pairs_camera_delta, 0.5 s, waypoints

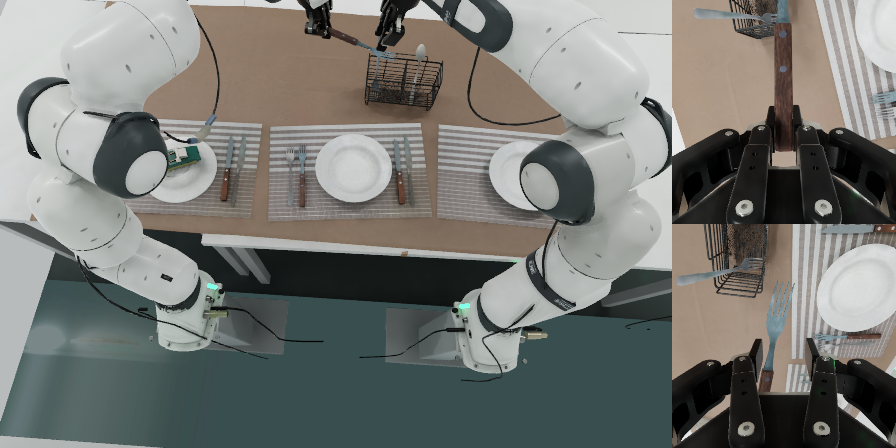R 103 -422 920, -26 34 90, 1 94 -35, 42. L -23 -451 939, 20 21 96, -26 95 -15, 15. Camera 1022, 1 -35 -94

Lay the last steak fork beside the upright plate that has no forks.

R: position x=-1 y=-1 z=+2 rotation rx=+0.2 ry=+0.3 rz=-0.1 grip=-1 | L: position x=-28 y=+28 z=-4 rotation rx=-8.1 ry=-1.2 rz=-11.1 grip=-15
